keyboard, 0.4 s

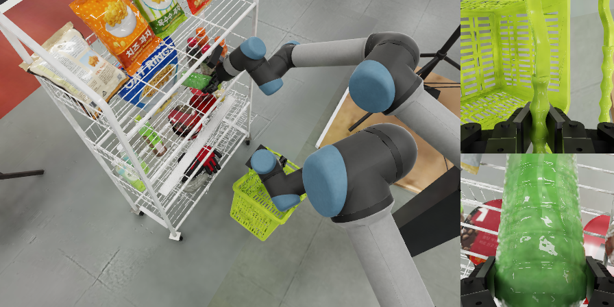R -89 951 867, -59 79 18, 29 0 96, 58. L 178 1108 556, 28 91 31, 61 -42 67, 8. Camera 1620, 0 86 50, 100 0 0

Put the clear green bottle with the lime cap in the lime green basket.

R> d47 r20 s15 x40 L> x8
